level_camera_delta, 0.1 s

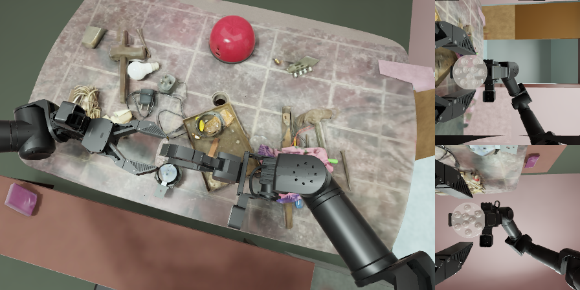R -129 570 131, -97 0 25, 0 -100 0, 83. L -138 572 134, 97 0 -26, -26 1 -97, 69. Camera 761, -1 97 26, 100 1 0

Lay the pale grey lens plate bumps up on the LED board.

R492501501500500500501 L500500500500500500487
